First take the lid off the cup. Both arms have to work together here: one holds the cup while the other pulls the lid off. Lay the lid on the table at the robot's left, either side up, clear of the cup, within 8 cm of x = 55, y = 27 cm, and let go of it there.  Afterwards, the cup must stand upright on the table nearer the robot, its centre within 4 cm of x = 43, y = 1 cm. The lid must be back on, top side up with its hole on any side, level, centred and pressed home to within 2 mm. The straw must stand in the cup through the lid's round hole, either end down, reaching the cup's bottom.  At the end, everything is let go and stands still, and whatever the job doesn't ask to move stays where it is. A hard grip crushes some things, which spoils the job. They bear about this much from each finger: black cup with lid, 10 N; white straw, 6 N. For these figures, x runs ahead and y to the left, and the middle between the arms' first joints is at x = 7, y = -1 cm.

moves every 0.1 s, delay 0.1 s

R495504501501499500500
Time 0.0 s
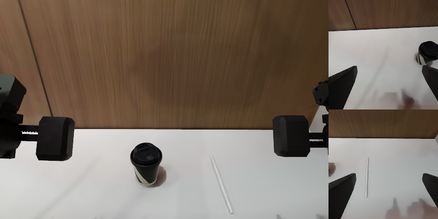C532 R569564335499563578600499503087 L447566330501564577600500499087

R490507503502498501500
R489509503502497501500
R489509503502497501500
R489508503502498501500
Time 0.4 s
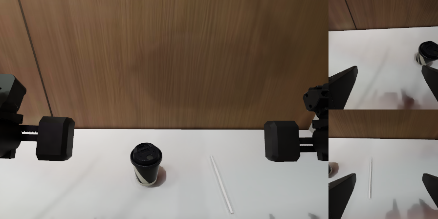C532 R566568336496561579600500506087 L447566330501564577600500499086

R489509503502498500500
R489509502502497501500
R492507502502498501500
R492507502502498501500
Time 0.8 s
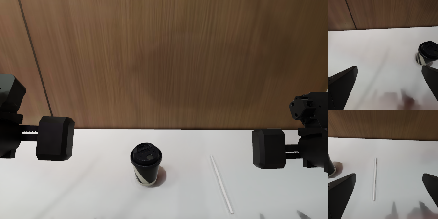C532 R561571337493559580600500509087 L447566330501564577600500499086

R490508502502498500500
R489508503503497500500
R489509503502498501500
R489508503502498501500
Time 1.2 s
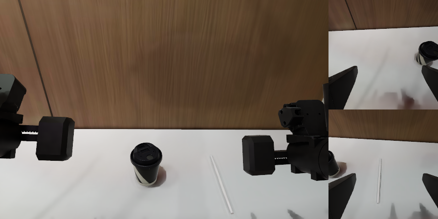C532 R557574338489557582599501513087 L447566331501564577600500499086

R488509503502497501500
R489510503502497501500
R492507503
R492506503502498500500
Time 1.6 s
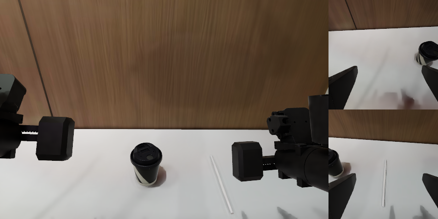C532 R552578339485555583599502516087 L447566331501564577600500499086

R490508502502498500500
R489509503503497501500
R488509503502497501500
R489510503502498501500
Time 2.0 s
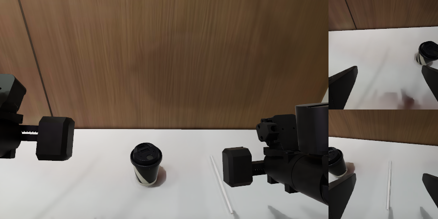C532 R549581340483552584598502519087 L447566331501564577600500499086

R488509503502498501500
R489509503502498501500
R492506502502498501500
R492508502502498501500
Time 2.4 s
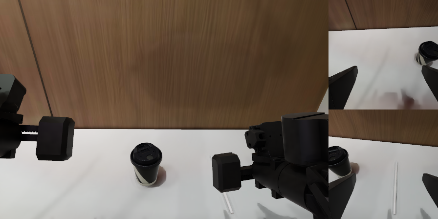C532 R544585341479550584597502523087 L447566331501564577600500499086

R490508503502497501500
R488510503502497500500
R489509503502498500500
R489510503502498501500
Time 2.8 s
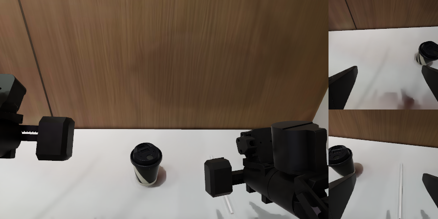C532 R540588342476547585596503526087 L447566331501564577600500499086

R489509503502497501500
R489510503502497501500
R491507502
R491507502502498500500
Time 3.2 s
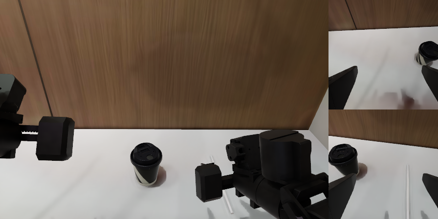C532 R536592343472544585596503529087 L447566331501564577600500499086

R490508502502498500500
R489509503502497501500
R489508503502497501500
R490510503502498501500
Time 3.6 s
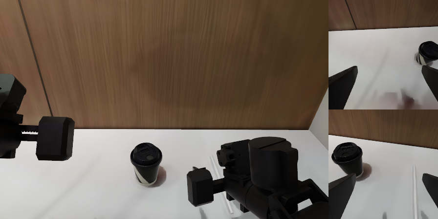C532 R532595344469542585595503533087 L447566331501564577600500499086

R488510503502497501500
R488509503503497501500
R492507502
R492507502501498500500
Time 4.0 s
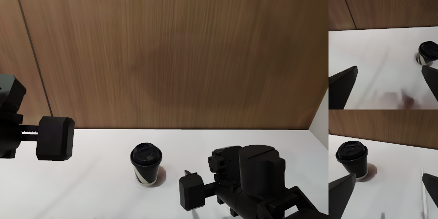C532 R527599345465539585593503536087 L447566331501564577600500499086

R491508503502498500500
R489509503502497501500
R488509502502497501500
R489509503502498501500
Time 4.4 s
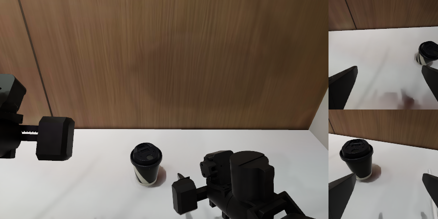C532 R523603346462537585592503540087 L447566331501564577600500499086

R488510503502498501500
R489509503502498501500
R491506502502498500500
R492507502502498500500
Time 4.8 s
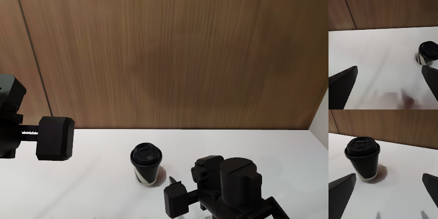C532 R519606347459534585590503542087 L447566331501564577600500499086

R490508503502497501500
R489510503502497501500
R489509503502497501500
R489508503502497501500
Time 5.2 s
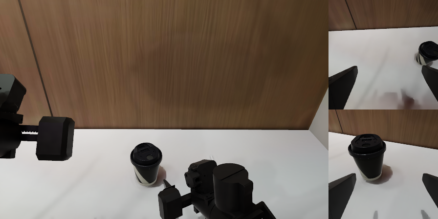C532 R515609348456532584589503545087 L447566331501564577600500499086

R489508503502497501500
R489508503502498500500
R491506502502498500500
R493506502502499501500
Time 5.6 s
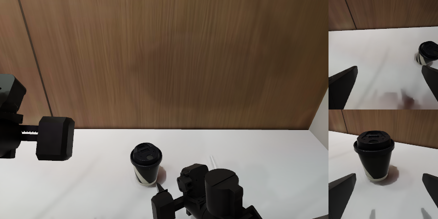C532 R510613349452529583587502549087 L447566331501564577600500499086

R492506502502498501500
R492505503
R493505502501498500500
R494504502
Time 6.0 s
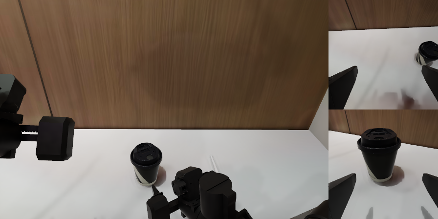C532 R508615350451527583586502551087 L447566331501564577600500499086

R494503501502499501500
R495503502
R496503502501499501500
R496503502
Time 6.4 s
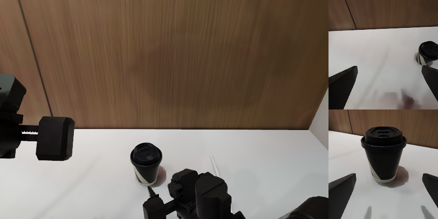C532 R505617350449526582585502552087 L447566331501564577600500499086

R497503501501498500500
R496502501
R496502501
R497502501
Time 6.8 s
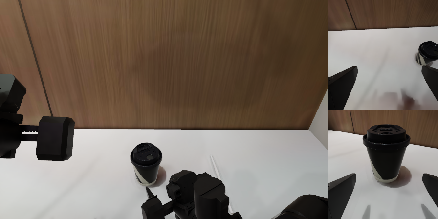C532 R504618351448525581584501554087 L447566331501564577600500499086

R497502501501499500500
R496502501
R496503501
R497502502501499501500
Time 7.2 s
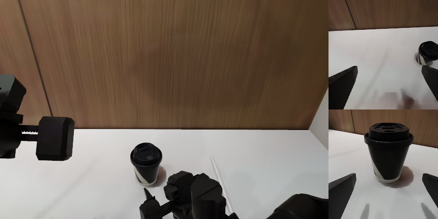C532 R502620351447524581584501554087 L447566331501564577600500499086

R497502501
R498500501
R498501500
hold
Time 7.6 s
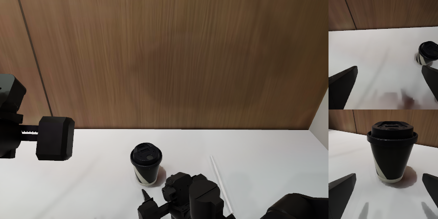C532 R501620351446523581583501555087 L447566331501564577600500499086

hold
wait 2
R498501506
R496503511
R495504514
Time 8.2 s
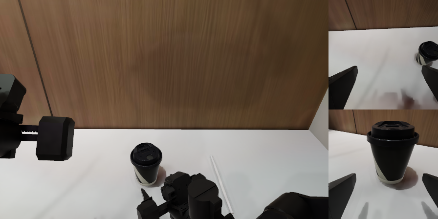C532 R501621353446523581583501555087 L447566331501564577600500499086

R495505513
R495504513
R497504509
R496503508
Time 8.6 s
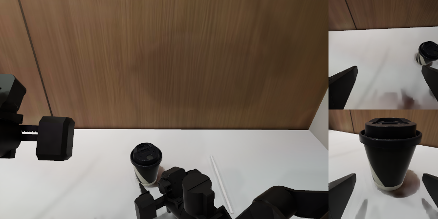C532 R499622358446523581584501555087 L447566331501564577600500499086

R495503508
R494501510501501500500
R495503509
R495503508
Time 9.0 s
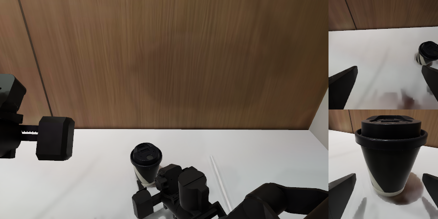C532 R497623361447523581584501555087 L447566331501564577600500499086

R495502507
R496502507
R497502506
R498501503
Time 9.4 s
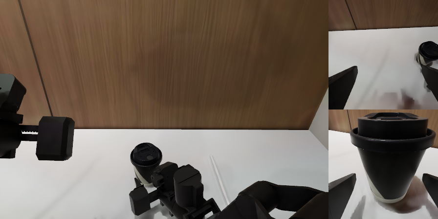C532 R495624364447523582584501554087 L447566331501564577600500499086

R499501503
R498502504
R497501505
R497501504
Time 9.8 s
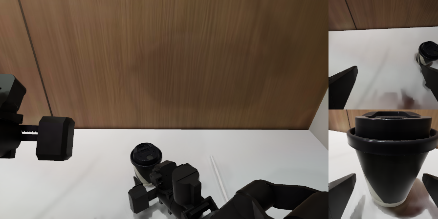C532 R494625366447523582584501554087 L447566331501564577600500499086

R497501503
R497501503
R498501504
R498501504
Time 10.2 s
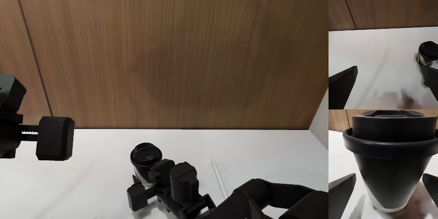C532 R493625367447523582584501554087 L446566331501564577600500499086

R497500504
R497501504
R498501504
R498501504
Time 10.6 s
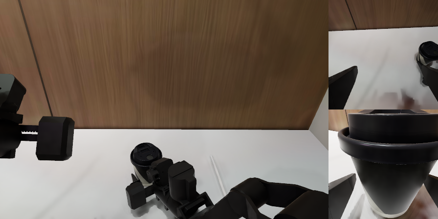C532 R493626368447523582584501554087 L446566331501564577600500499086

R499501503
hold
hold
hold
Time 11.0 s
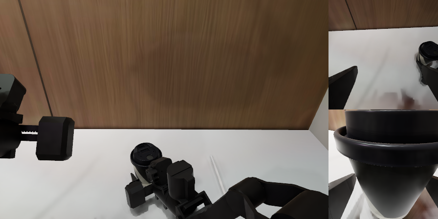C532 R492626369447523582584501554087 L446566331501564577600500499086

hold
hold
R500500500500500500483
R500500500500500500483
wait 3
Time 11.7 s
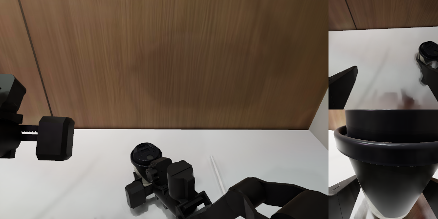C532 R492626369447523582584501554071 L446566331501564577600500499086

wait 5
R500498498 L505503500498499500500
R500496497 L510507501495498499500
R501496496 L512509501494497498500
R501496496 L512508501494497498500
R501497497 L511507501494498499500
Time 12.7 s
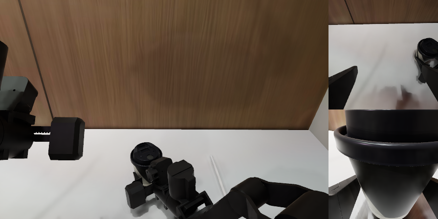C532 R492625368447523582584501555071 L450568331500568573600498502086

R501497497 L512508500494498499500
R501497495500499500500 L511508500494497499500
R501498495 L512508501494497499500
R500497495 L512508501494497499500
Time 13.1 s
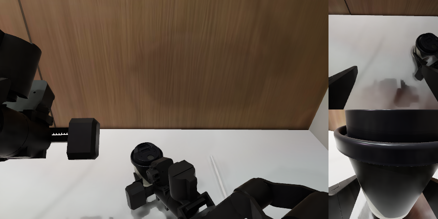C532 R493624366447523581584501555071 L456572331499575566600497506086

R500498495 L511507501495498499500
R502498493 L511508501495498498500
R502499490500499500500 L511508501494498498500
R502499490 L512509500493497499500
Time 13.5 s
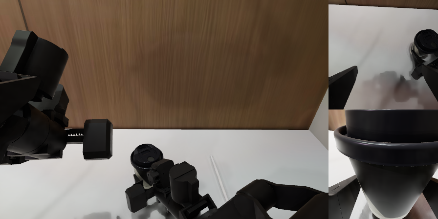C532 R493623364446523581583501555071 L460574331498579561600496508086

R501498490500498500500 L513508501494497499500
R501498491 L511507501495497499500
R502500488 L509506501495498499500
R502500486500499500500 L509506501496498499500
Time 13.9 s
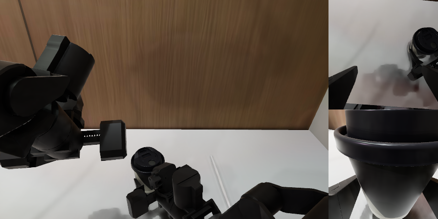C532 R494623360445523580582501557071 L465577332497584554599495512086

R502500485 L509506501496498499500
R502500485500498500500 L508506500496498499500
R503500486 L508506500496498499500
R502501485 L509505500496499499500
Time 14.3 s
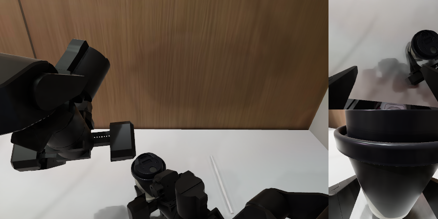C532 R495623354443523579581501558071 L468580332497587549599495515086

R502500486500498500500 L509505501496499499500
R501499487 L510507501495498499500
R502501488 L511508501494497499500
R502499489 L513508501494497498500
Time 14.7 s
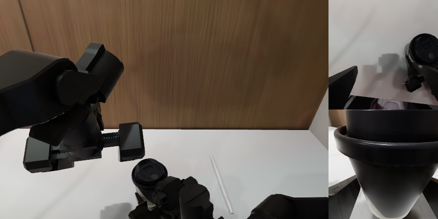C532 R495623348441523578580501560071 L472583332497591542598495519086

R502500489500499500500 L513508501494497498500
R502500491 L511508500494498499500
R501501491 L511507500494498499500
R501501490500499500500 L512508501494498499500
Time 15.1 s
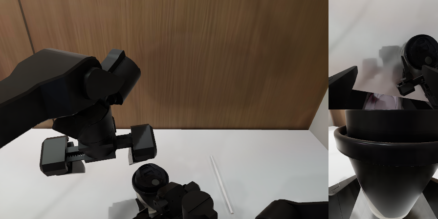C532 R496623345441523577580501560071 L476585332497593536597495522086

R501503488 L513508501494497498500
R502502489 L513508501494497498500
R501501490500499500500 L511507500495498499500
R501502493 L511507501495498499500
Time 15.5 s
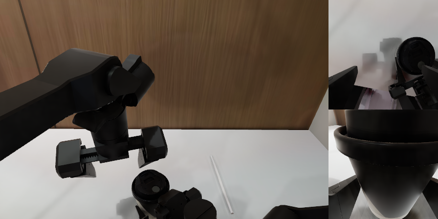C532 R496624341440523577579500562071 L481589333497596528596495526086

R501503495 L512508501494498499500
R501503496 L512508501493497498500
R500503495500499500500 L513508500494497498500
R501503495 L511507501495498499500
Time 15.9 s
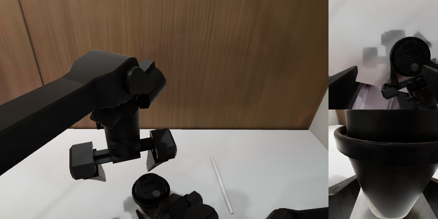C532 R497624339440523576578500562071 L487592333499598518595496530086

R501503496 L511507501495498499500
R500503496 L511508501494498499500
R500504497500499500500 L510508500494498499500
R500504497 L509506500495498499500
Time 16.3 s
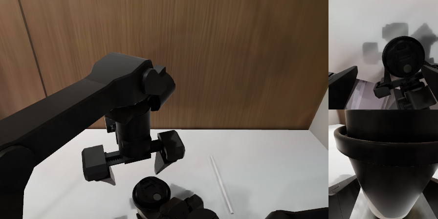C532 R497626337439523576578500563071 L490595333499599512594497533086

R500503498 L508505501496498499500
R501502498 L508505501497498499500
R501503498 L507504500497499499500
R500502498 L505504500
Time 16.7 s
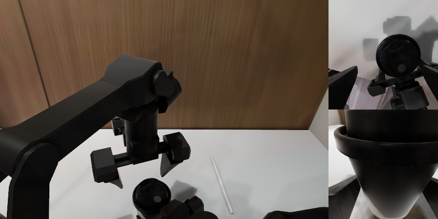C532 R497626337439522576578500563071 L494597333500600507593498536086

L505503501
R500503499 L505504501499499499500
R500502499 L505504501
L504503501
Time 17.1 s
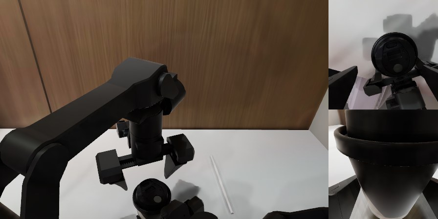C532 R497626337439522576578500563071 L496598334501600505593498536086

R500502499 L504503500
R500502499 L504503501499499499500
L503503501
L504502501
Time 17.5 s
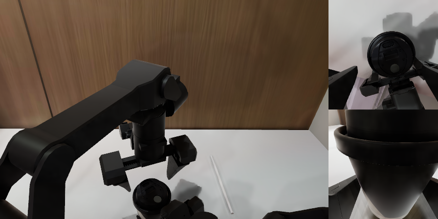C532 R497626337439522576578500563071 L497600334501600504593497537086

L504502500
R500502499 L504503500
L504503500499500499500
L503502501
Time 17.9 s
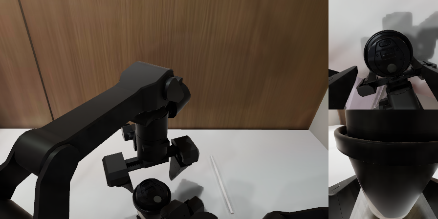C532 R497626337439522576578500563071 L499601334502600504593497537086

L504503501
L503501500499499500500
hold
hold
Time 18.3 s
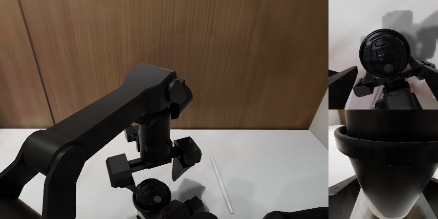C532 R497626337439522576578500563071 L500601334502600502592497538086

hold
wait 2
L499504501
L498507502
L497508501
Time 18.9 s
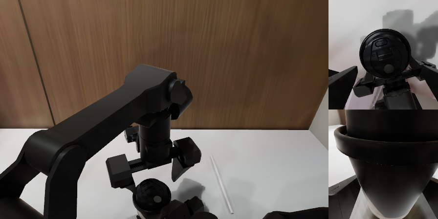C532 R497626337439522576578500563071 L500602334502600502592497538086

L497506501
L497506501
L498506501
L499504500
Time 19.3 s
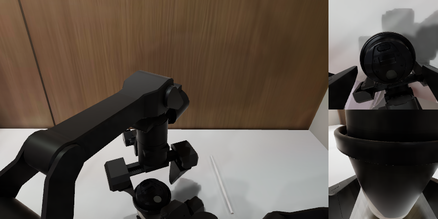C532 R497626337439522576578500563071 L499605335502600502592497539086

L499503500499500500500
L499504500
L500504500
L500505500
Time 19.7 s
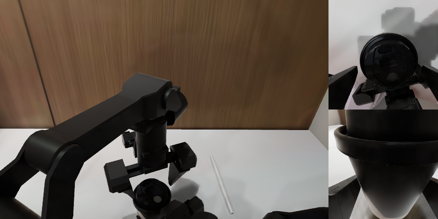C532 R497626337439522576578500563071 L499607335502600502592497539086

L500505500
L499505500499500501500
L499505499
L499504500
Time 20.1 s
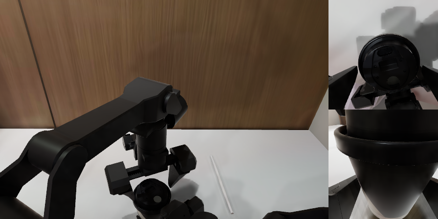C532 R497626337439522576578500563071 L499609335502600500592498539086

L500505500
L500504499
L500503499
L499501500500500500482
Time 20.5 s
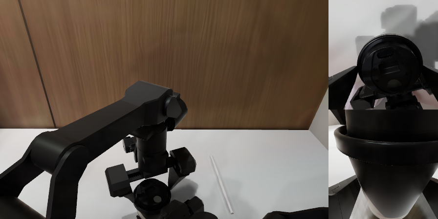C532 R497626337439522576578500563071 L499610335502600500592498539086

L499501500500500500482
L500501499499501500493
hold
hold
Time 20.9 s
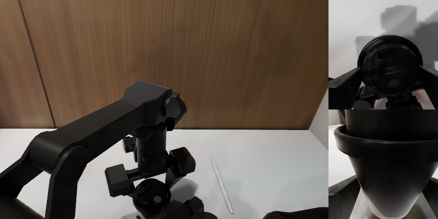C532 R497626337439522576578500563071 L498610335502600501592498539071

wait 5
L500499500
L499498500
L500497500
L500496500
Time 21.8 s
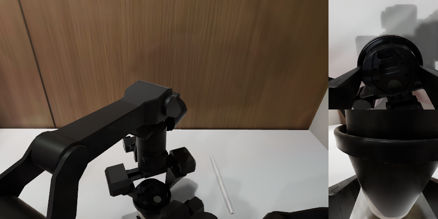C532 R497626337439522576578500563071 L498610335502600500592499538071

L500496500
L500496500
L500496500
L500495501
